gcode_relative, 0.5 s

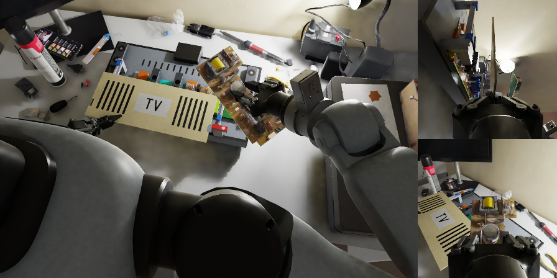R 368 -207 242, 55 61 -57, 74 -68 -2, 34. L 294 85 145, 60 -80 -4, 2 -3 100, 3. Camera -36 -206 865, 39 7 -92, 17 -99 0

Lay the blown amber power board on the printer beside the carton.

T1 G91 G1 X13.4 Y-129.5 Z-3.8 A-4.0 B5.5 C-16.4 S0.0
T2 G91 G1 X40.6 Y-5.9 Z-20.1 A-0.1 B-0.3 C0.1 S0.0
